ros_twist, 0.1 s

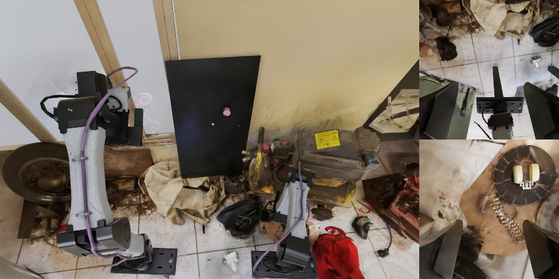R 268 -371 106, 23 -62 -75, -94 -33 -2, 80. L 271 270 778, 48 -1 -88, -2 -100 0, 87. Camera -116 13 1379, 56 1 -83, 3 -100 0

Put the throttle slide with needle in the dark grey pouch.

right_twist: {linear: {x: 0.027, y: -0.012, z: -0.074}, angular: {x: -0.06, y: -0.01, z: -0.04}}
right_gripper: {position: 0.079}
left_twist: {linear: {x: 0.000, y: 0.000, z: 0.000}, angular: {x: 0.00, y: 0.00, z: 0.00}}
left_gripper: {position: 0.087}
